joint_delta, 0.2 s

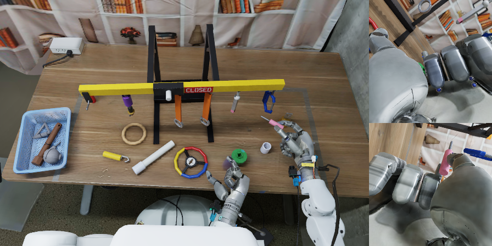R joints -95 -31 15 -116 38 4 -1, 467 -319 192, 60 80 0, -70 52 49, 11, tips -50 -151 232, -51 -170 232, -27 -142 137, -6 -144 132, 16 -145 128. L joints 48 13 86 -101 169 -10 -63, 351 -115 102, 83 55 -5, 55 -81 20, 77, tips -59 126 228, -59 216 228, -21 153 128, -1 156 123, 20 157 118. Camera 0 -1 1015, 50 1 -87, 2 -100 0

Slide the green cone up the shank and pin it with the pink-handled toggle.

R500500500500500500500489t500501500i500500500 L455450552573500488495503t500500500i500500500m500500500l500500500
